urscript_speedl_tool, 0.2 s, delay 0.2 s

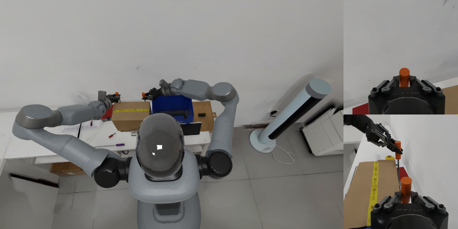R -207 1077 756, -84 53 11, 12 -1 99, 21. L -381 1055 763, 15 60 78, 98 1 -19, 22. Camera 1323, 0 87 50, 100 0 0

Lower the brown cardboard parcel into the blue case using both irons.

speedl(in_tool([0.050, 0.003, -0.033, 0.00, 0.00, 0.00]), a=5) # right
rq_move(255) # right
speedl(in_tool([0.046, 0.001, -0.030, 0.00, 0.00, 0.00]), a=5) # left
rq_move(255) # left
